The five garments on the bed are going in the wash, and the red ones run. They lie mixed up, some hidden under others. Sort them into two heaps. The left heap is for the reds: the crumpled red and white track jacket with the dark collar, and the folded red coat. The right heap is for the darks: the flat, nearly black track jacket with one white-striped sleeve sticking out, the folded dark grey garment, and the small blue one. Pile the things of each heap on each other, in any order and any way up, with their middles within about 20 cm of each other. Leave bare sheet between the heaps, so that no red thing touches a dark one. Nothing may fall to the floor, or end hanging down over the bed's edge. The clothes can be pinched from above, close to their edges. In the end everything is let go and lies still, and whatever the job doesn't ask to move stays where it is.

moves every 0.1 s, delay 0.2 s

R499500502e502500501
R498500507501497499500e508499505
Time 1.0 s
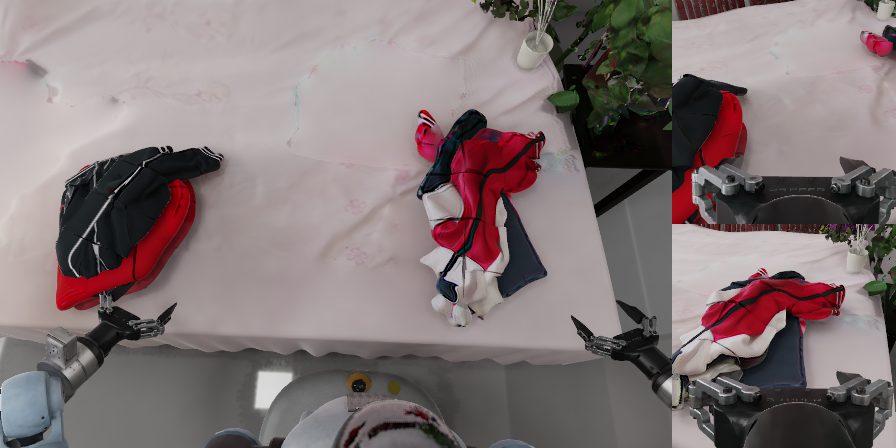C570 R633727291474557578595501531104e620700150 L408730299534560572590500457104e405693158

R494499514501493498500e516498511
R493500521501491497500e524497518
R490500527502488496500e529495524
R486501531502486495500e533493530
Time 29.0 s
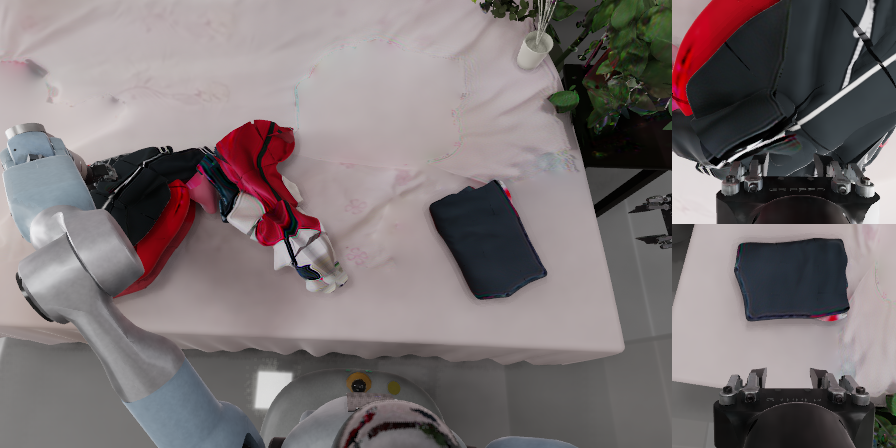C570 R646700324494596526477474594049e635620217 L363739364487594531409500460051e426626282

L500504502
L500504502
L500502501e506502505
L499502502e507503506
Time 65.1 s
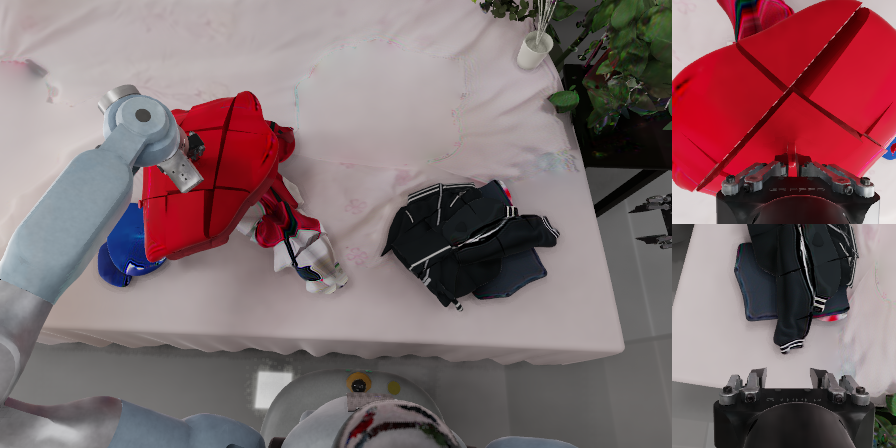C570 R646700324494596526477474594049e635620217 L429703360491593536419514443010e404620250

L513509500499502500491
L514509500499503500491
L514509501499503500491
L514509501499503500491
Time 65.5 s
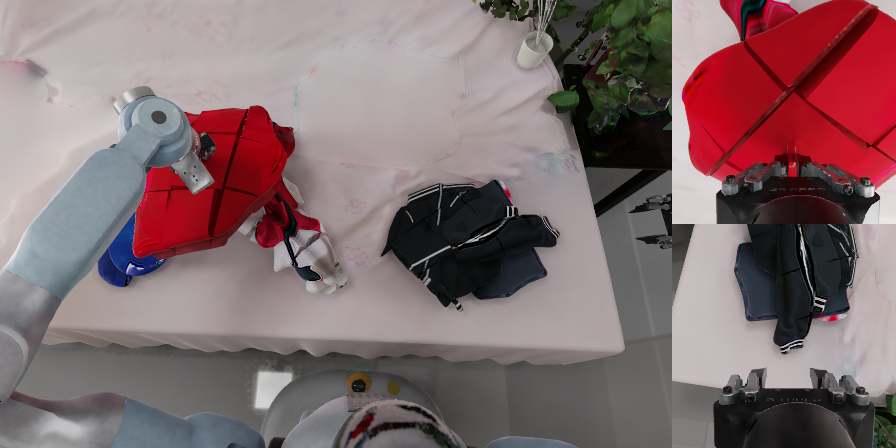C570 R646700324494596526477474594049e635620217 L434705361493593536417514447010e405620252

L513510500e501504508
L511512500499501500491e502504509
L511514499498501500491
L510514500497501501491
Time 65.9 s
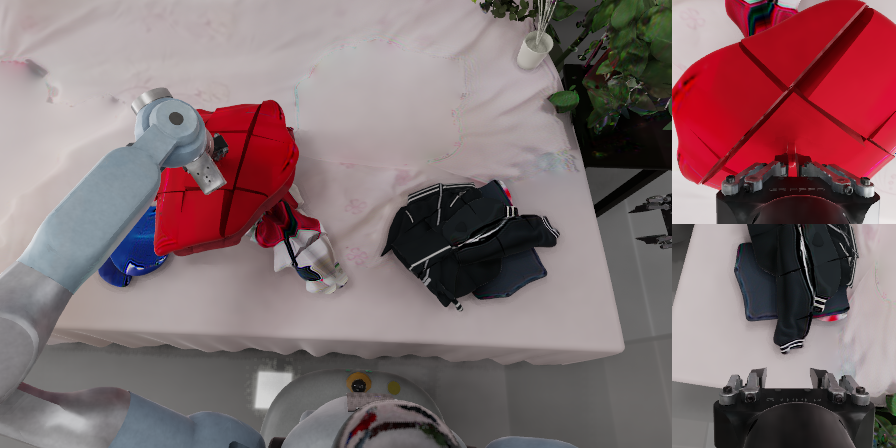C570 R646700324494596526477474594049e635620217 L439708363494593536415514449010e407620256

L511514500497502501491
L509513501
L509512501498501501491
L506514500
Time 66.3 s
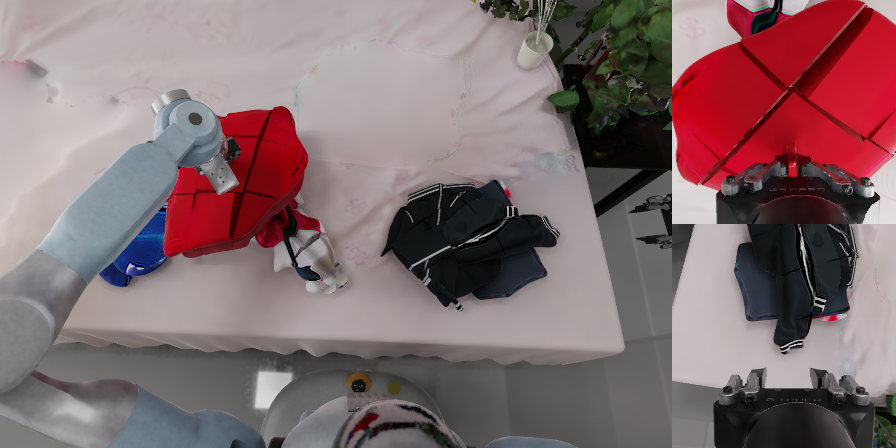C570 R646700324494596526477474594049e635620217 L444713363493594533414511451010e410620260

L504516499497500501491
L502518498497499501491
L503518499497500501491
L503518499497500501491
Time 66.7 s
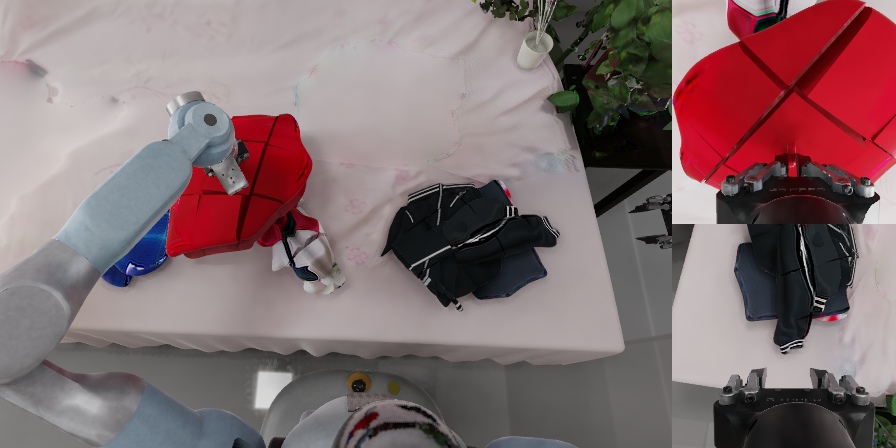C570 R646700324494596526477474594049e635620217 L446717364492595531413509451010e412620263

L503518499497500501491
L503517499497499501491
L502517499497499501491
L501518498497500501491
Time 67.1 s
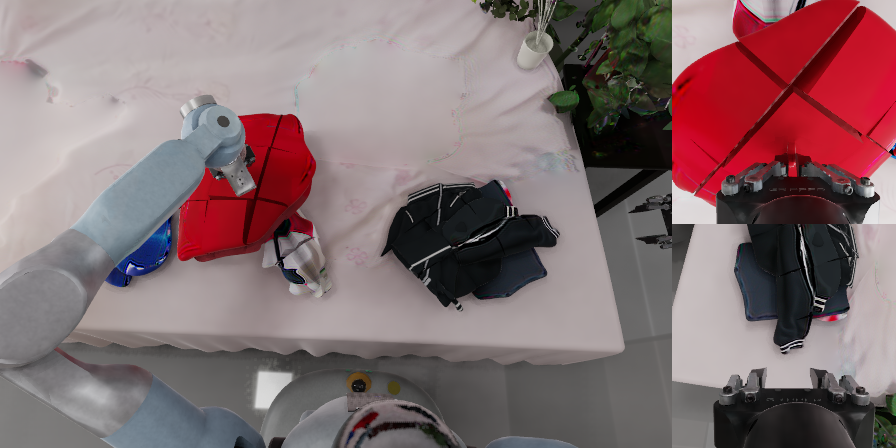C570 R646700324494596526477474594049e635620217 L447723364490595528413506451010e415621267

L500519497496500501491
L500520497496500501491
L500521496496499501491
L500523495496499501491
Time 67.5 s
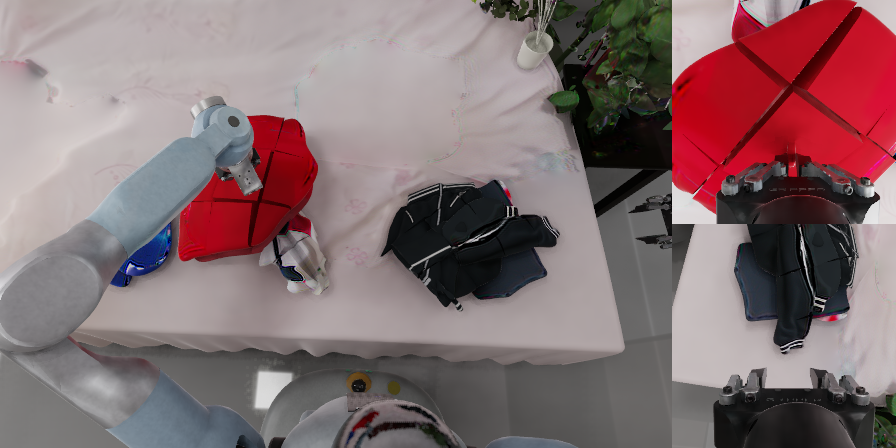C570 R646700324494596526477474594049e635620217 L449727365489596526413503451010e417622271

L499523495496500501491
L498517495497500501491
L497508495498499501520
L496503496498499500520
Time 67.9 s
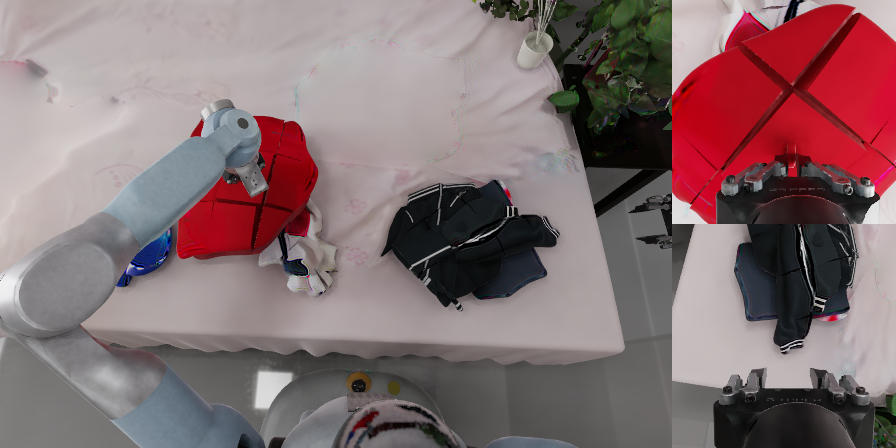C570 R646700324494596526477474594049e635620217 L450733365488597523413501451010e419623274

L491483490500499500530
L487464483501499499518
L475460480505500498512
L464467479508500497505
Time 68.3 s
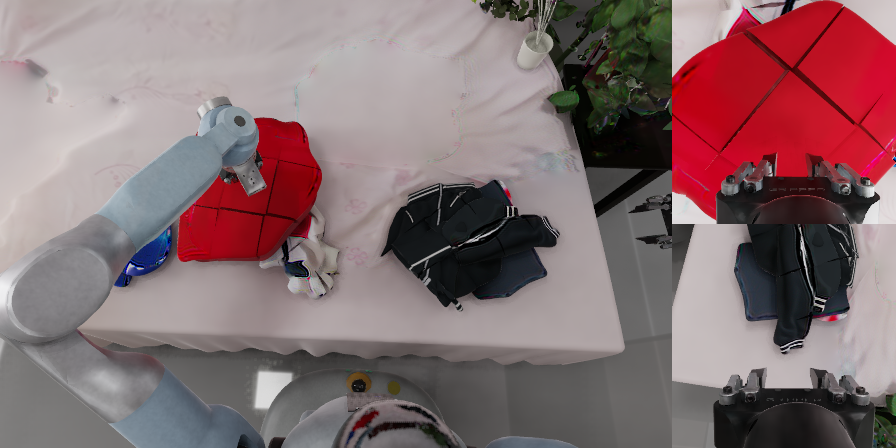C570 R646700324494596526477474594049e635620217 L446721362488596527413503450041e413622265

L460472476508500497500
L462472476508500497500
L463472477508500496500
L463472478508500496500
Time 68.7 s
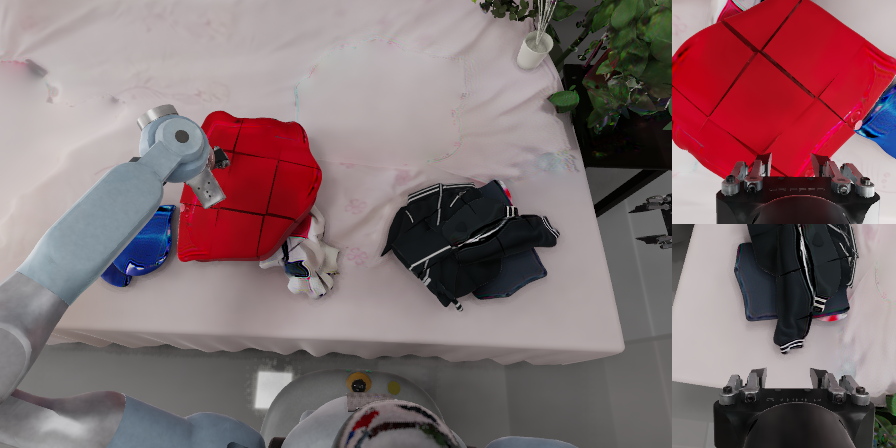C570 R646700324494596526477474594049e635620217 L432707356491591540413512451045e400623247

L463471478508500497506
L464471479508500496506
L481486486504501497500e479533478
L497502494e492515496
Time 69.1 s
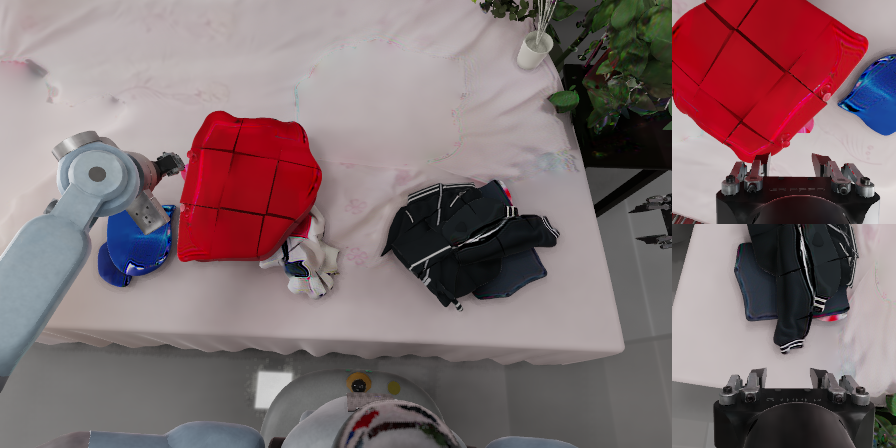C570 R646700324494596526477474594049e635620217 L416691349494585552414523454049e388633229

L503509496
L502511496
L501511496
L501511496
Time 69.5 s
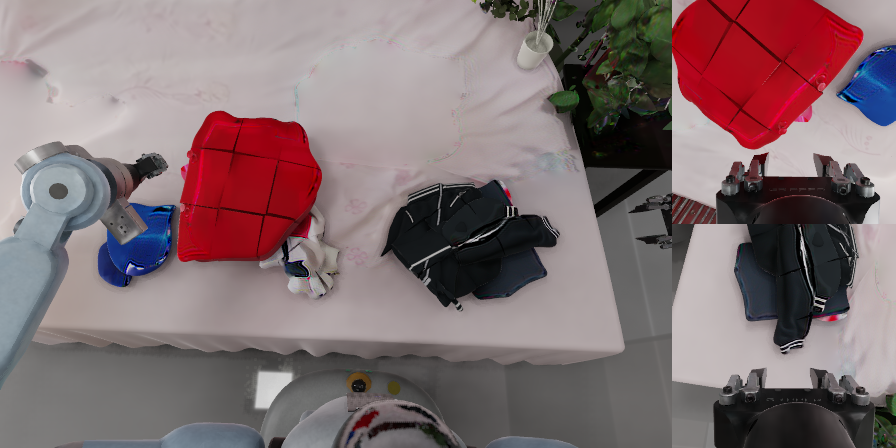C570 R646700324494596526477474594049e635620217 L415689348495584554414524455050e384639225

L501508497
L501505498
L500503499
L500502500
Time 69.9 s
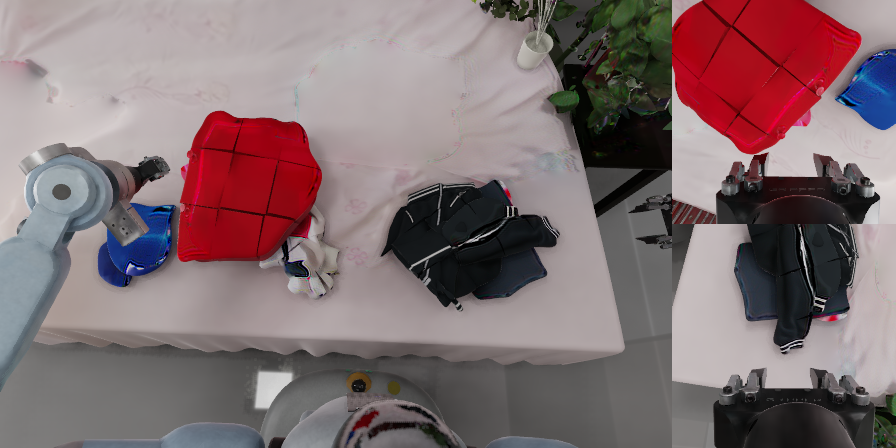C570 R646700324494596526477474594049e635620217 L415691347496585553414524455050e384640225

hold
hold
hold
hold
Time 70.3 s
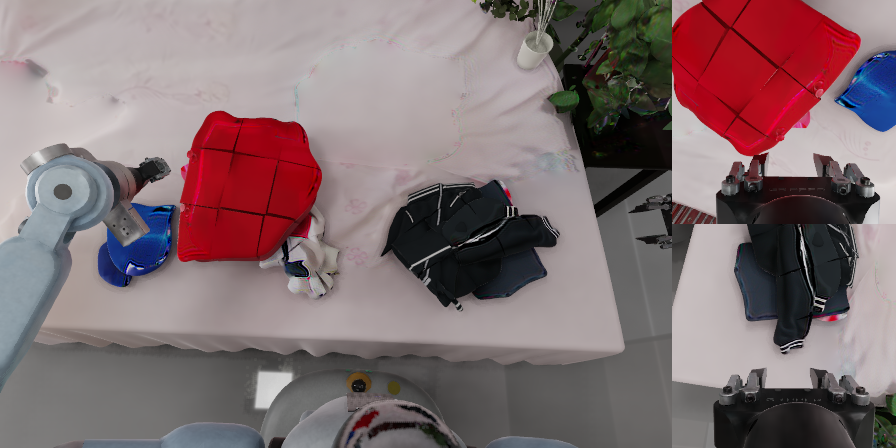C570 R646700324494596526477474594049e635620217 L415692347496585552414524455050e384639226

L495510502498498499500e501499502
L482539507494495497500e503496510
L461576509488490496500e506494520
L439606502483485498500e508494530
L421619490482483501500e510496536
L410618474483484504500e510499537
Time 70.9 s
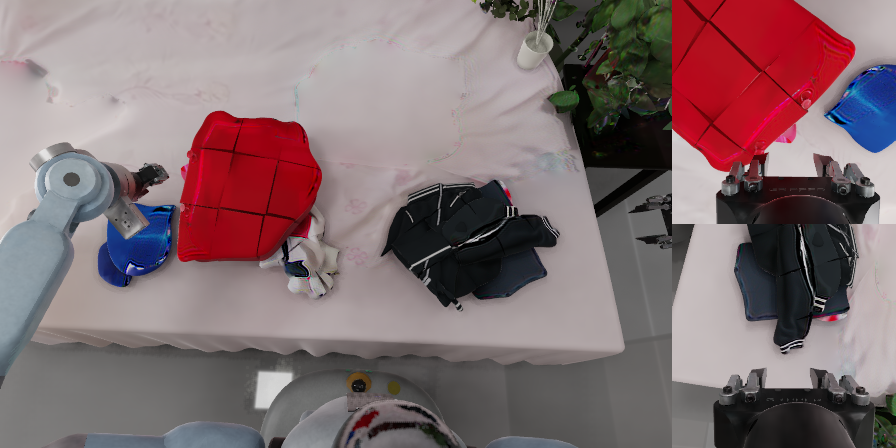C570 R646700324494596526477474594049e635620217 L402718350495592540421521442050e386638233

L408601463485486506500e510502535
L420574461489489507500e508504529
L446542473493493506500e505503518
L476516488497497504500e502502508
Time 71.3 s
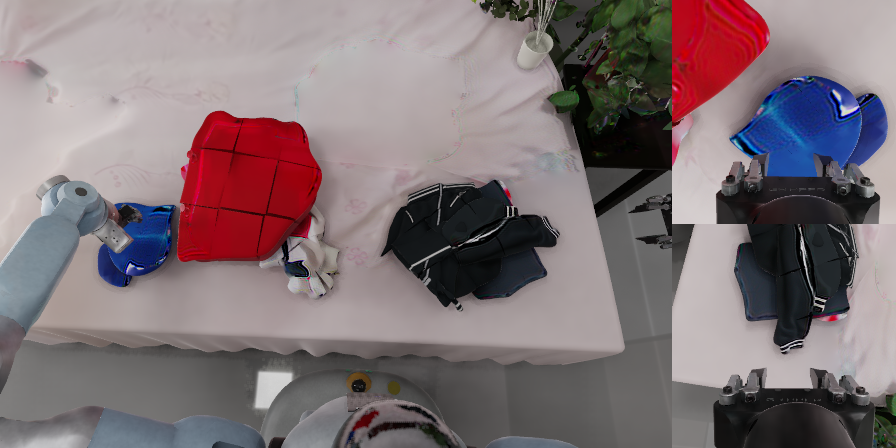C570 R646700324494596526477474594049e635620217 L370759336485597519433504425050e389638245

L494502499
hold
hold
L499498501
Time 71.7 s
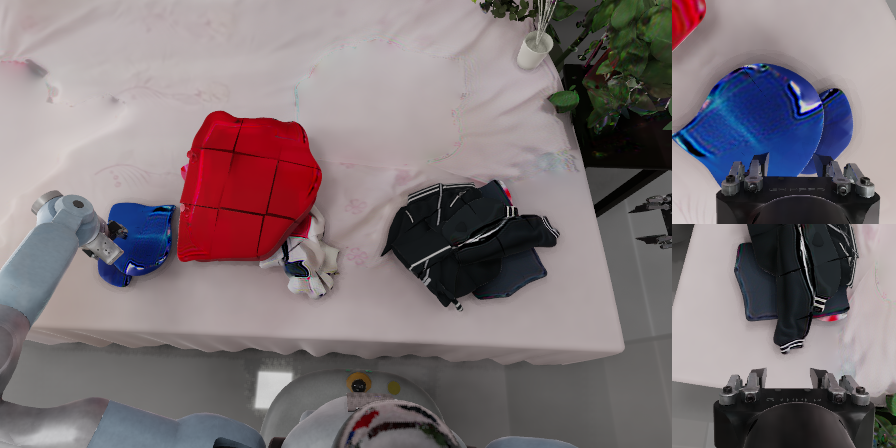C570 R646700324494596526477474594049e635620217 L364764333481597516435500424050e390638248

L499498501
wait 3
L500502501
L500503501
L500504502
L500504503
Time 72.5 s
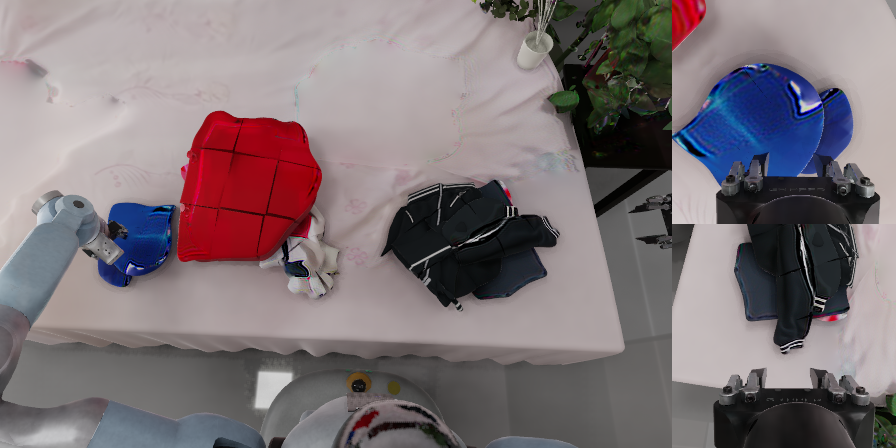C570 R646700324494596526477474594049e635620217 L364764333481597516435500424050e390638249

L500505502500500499500
L499504502
L499504502
L500505502
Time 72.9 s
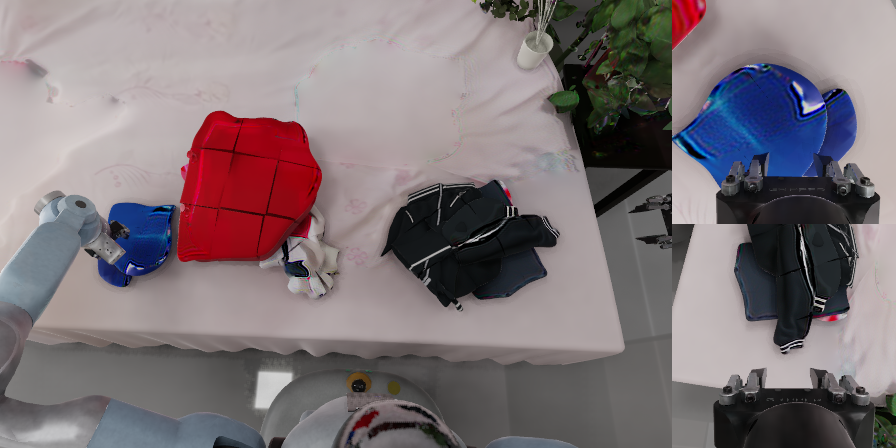C570 R646700324494596526477474594049e635620217 L364766334482597516435500424050e390639250

L500505501
L499505501
L499505502
L500505502
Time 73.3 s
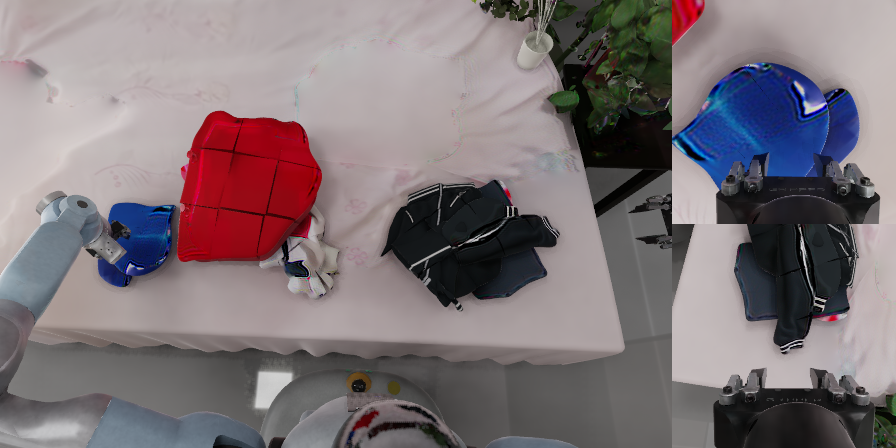C570 R646700324494596526477474594049e635620217 L364767334482597516435500424050e390640251

L500505502
L500503501
L499503501
L498504501
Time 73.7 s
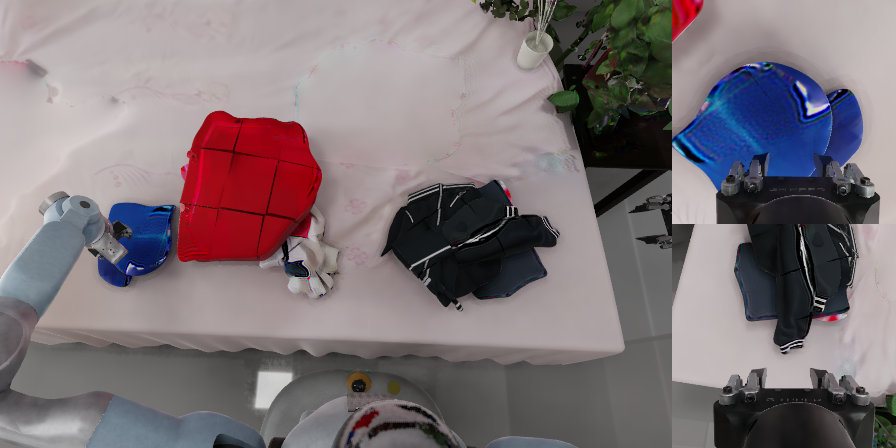C570 R646700324494596526477474594049e635620217 L364769335482597516435500424050e390641252

L498505501
L499505501e502500506
L499505501
L498504500
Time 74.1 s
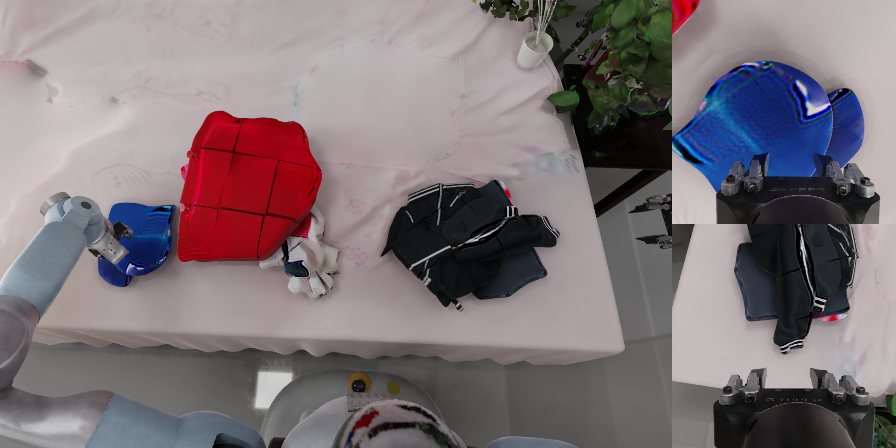C570 R646700324494596526477474594049e635620217 L364770335482597516435501424050e390642253

L498505500
L498505501
L498505502
L498504502
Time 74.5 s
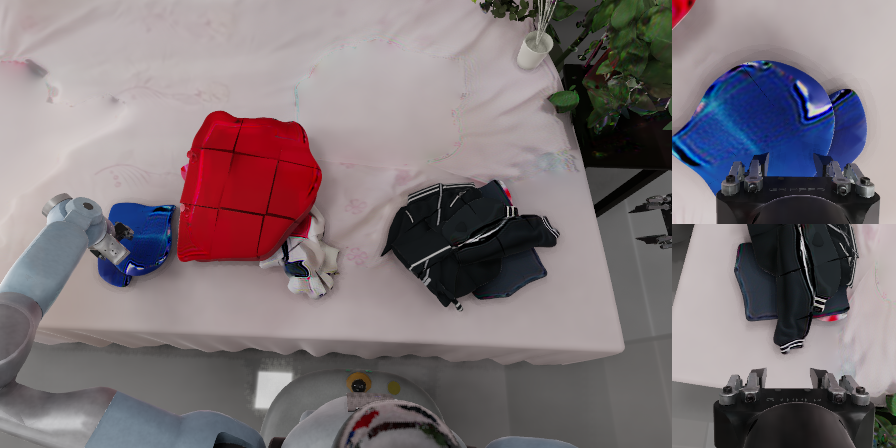C570 R646700324494596526477474594049e635620217 L363772335482597516435500424050e390642254

L499504501
L499505501
L500500500
L500500500
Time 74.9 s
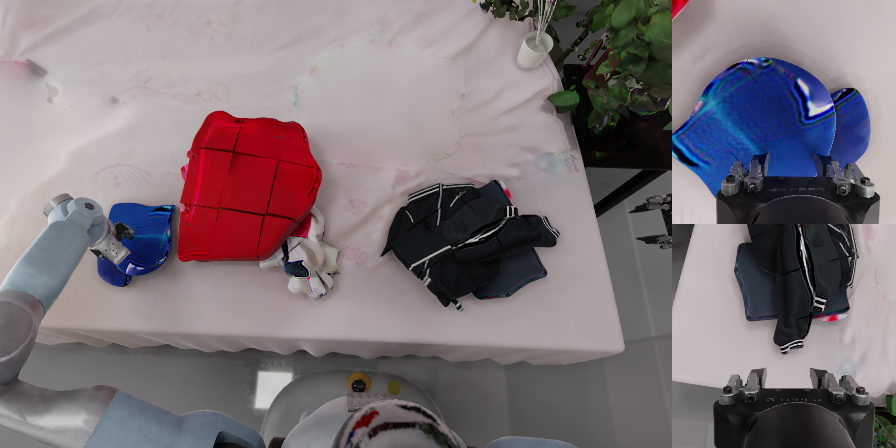C570 R646700324494596526477474594049e635620217 L363773336482597516435500424051e390643255

hold
hold
L500502500500500500485
L500504501500500500485
L500504501500500500489
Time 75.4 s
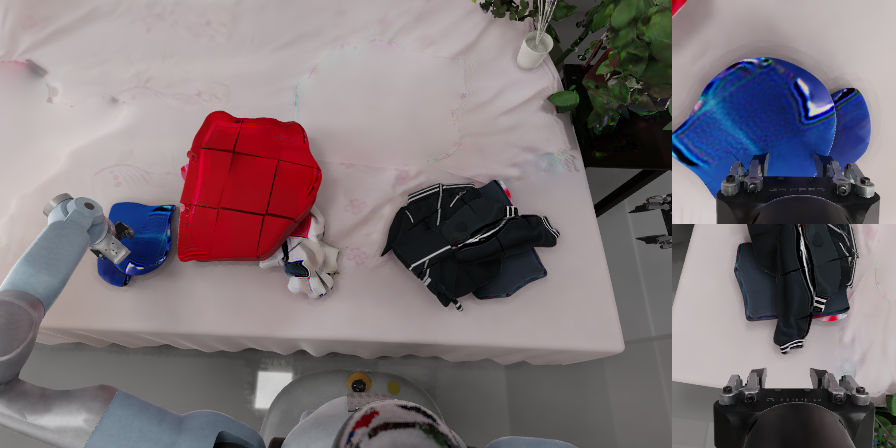C570 R646700324494596526477474594049e635620217 L362773336481597516435500424043e390643256

L501503499500500500461
L501503499500500499463
L502503498500500499476
L500502497499500500491
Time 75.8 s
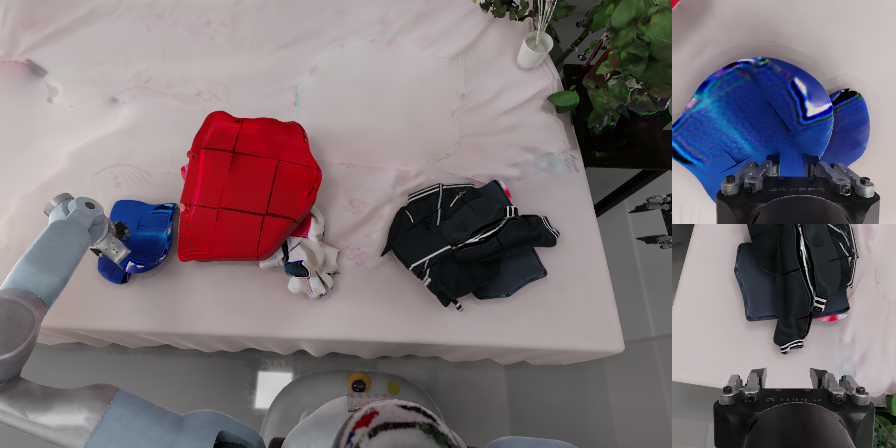C570 R646700324494596526477474594049e635620217 L363774337482597516435501424010e390643256

L500502497499500500491
L500502498499500500491
L500502498
L500502498
L500501498
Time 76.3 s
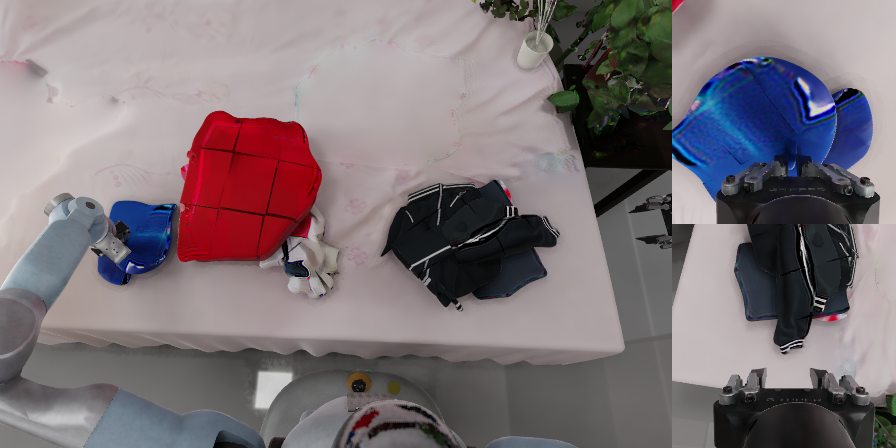C570 R646700324494596526477474594049e635620217 L363774337482597516435500424010e390643256

L500501498
L500501498
L500501498
L500501498
L500501498
L500491498
L500481498
L500461502502501500491
L500446503504502500491
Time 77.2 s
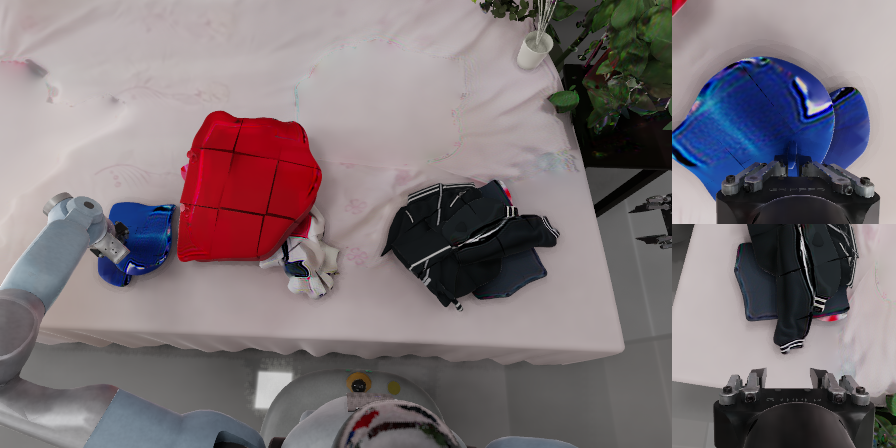C570 R646700324494596526477474594049e635620217 L363769335482597515435500424010e390640252

L501439505505502499491
L501438505505502499491
L505439506505501500491
L509439505505501500491
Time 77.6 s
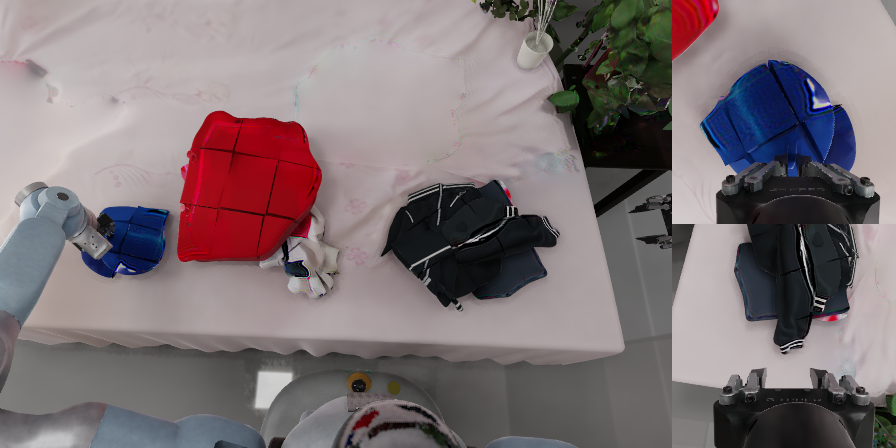C570 R646700324494596526477474594049e635620217 L363747335484597520433504426010e392632242

L516441504506503499491
L519442504506503499491
L526445504506502499491
L528446504506502500491
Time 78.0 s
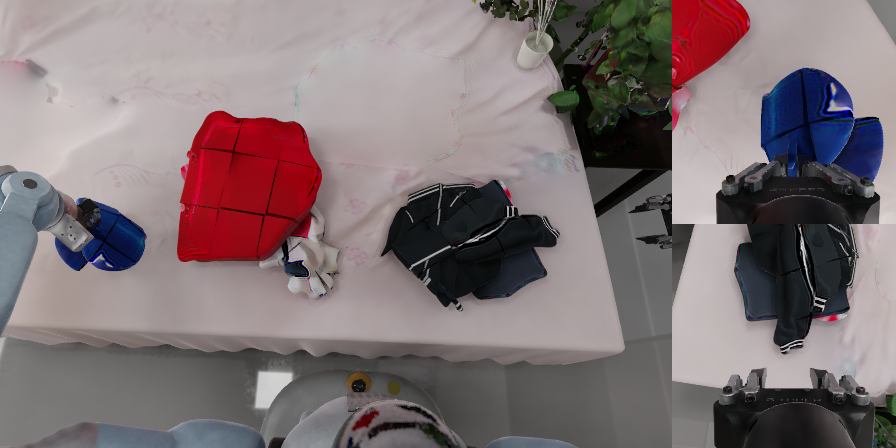C570 R646700324494596526477474594049e635620217 L369728336486596525431509428010e395624234

L530448503506503500491
L531448503506503500491
L532448503506503500491
L532448503506503500491
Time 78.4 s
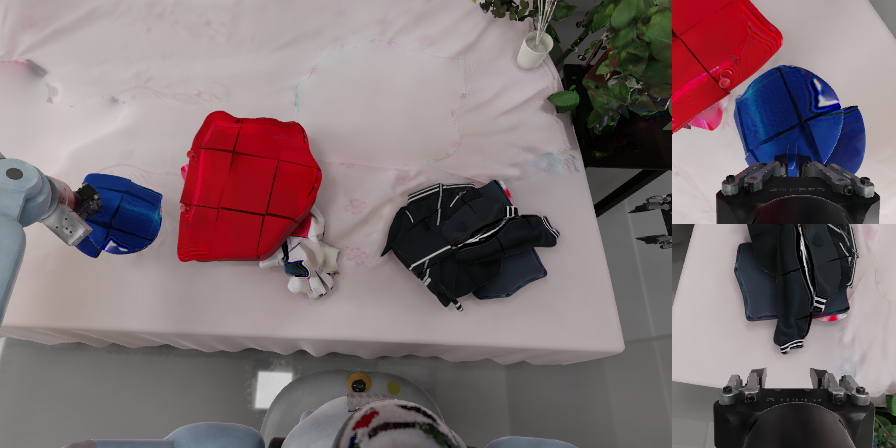C570 R646700324494596526477474594049e635620217 L382708337488594532430515431010e401616226

L532448503505503499491e509491483
L532447503505503499491e506494484
L532446505507502499491
L531445505507502500491
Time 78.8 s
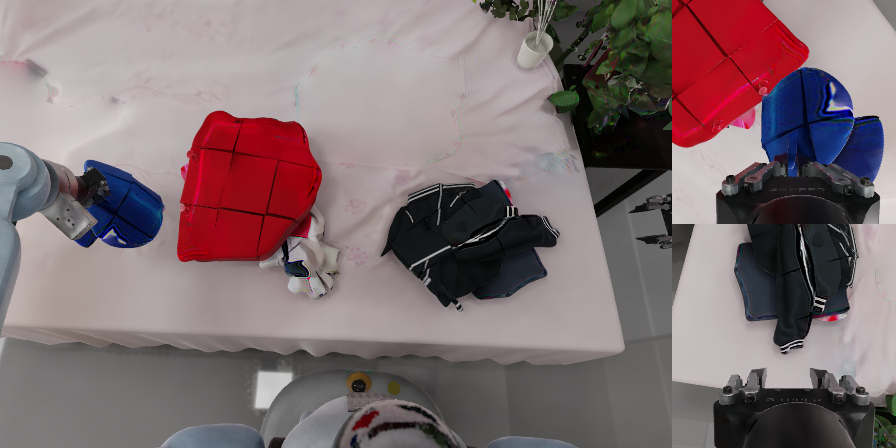C570 R646700324494596526477474594049e635620217 L395689337491592537427519434010e407610220

L517465503505501501491
L503485503e496503497
L499496501e493506500
L502495502
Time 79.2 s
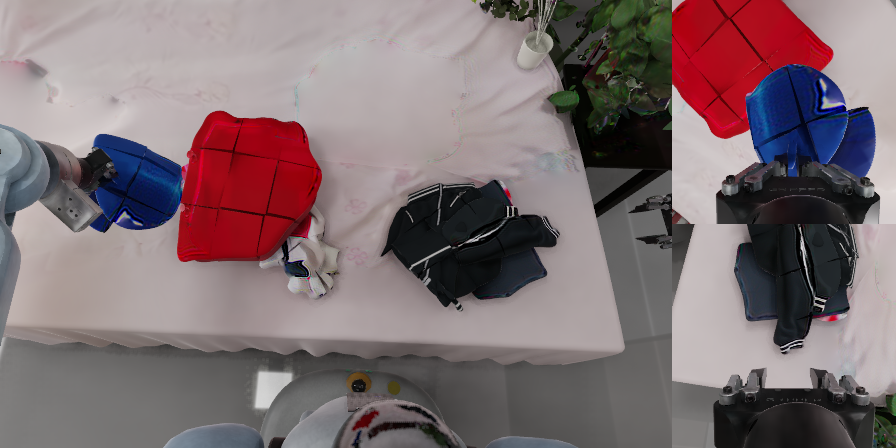C570 R646700324494596526477474594049e635620217 L402676338491590542426522436010e410608216

L501494502
L500495502
L500496502
L500497501
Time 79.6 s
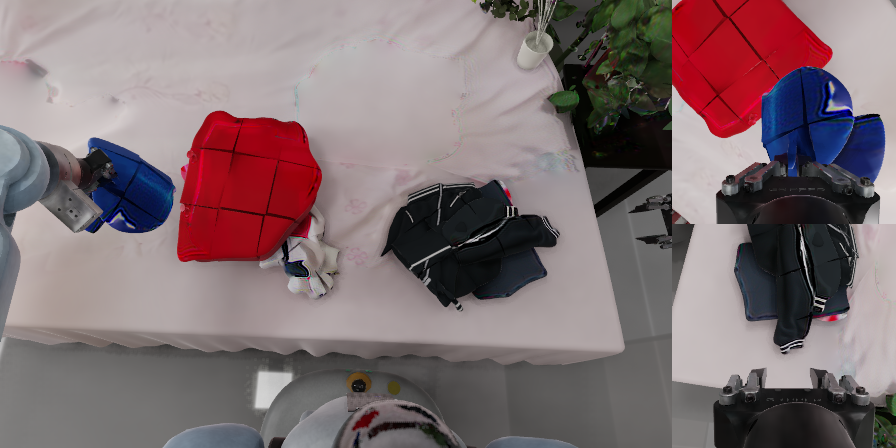C570 R646700324494596526477474594049e635620217 L403676338491590543426523436010e409609216

L500498501
hold
hold
hold
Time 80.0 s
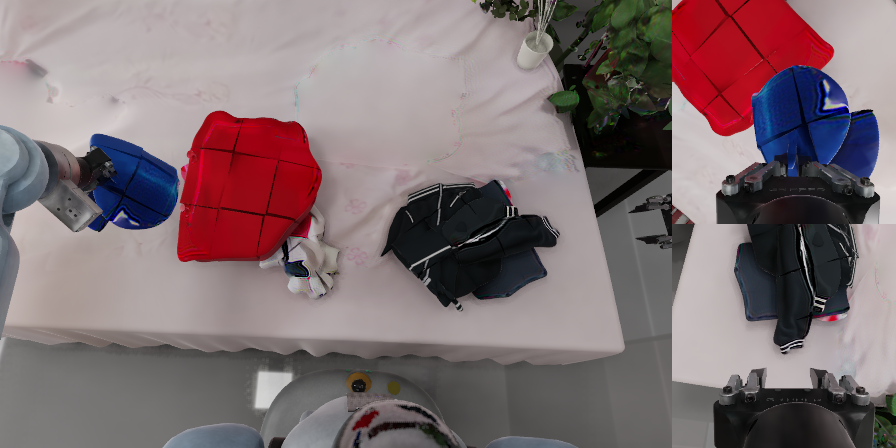C570 R646700324494596526477474594049e635620217 L403675339491590543426523437010e409609216

hold
L502499502500501500491e501499503
L509497508500502502491e504496508
L519495517500504505491e509493517
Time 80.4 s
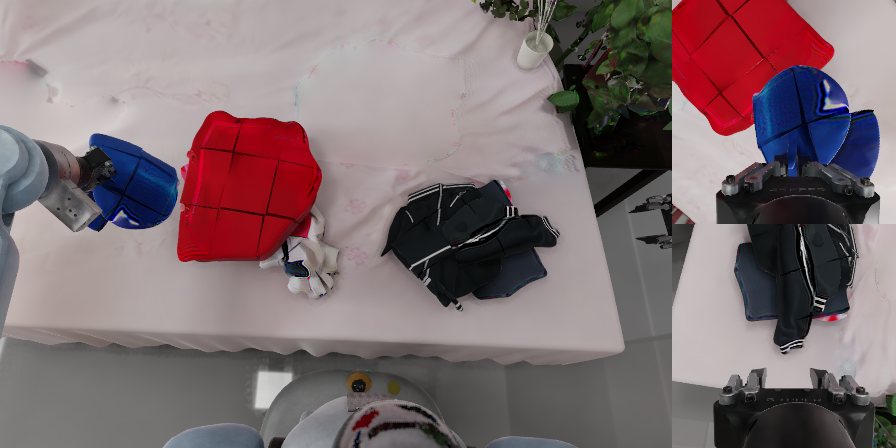C570 R646700324494596526477474594049e635620217 L403675339491590544426523437010e410608218

L532494525500506508491e514490525
L545496532501508509491e518489533
L560499537501511510491e521490539
L576506539501514509491e525492547
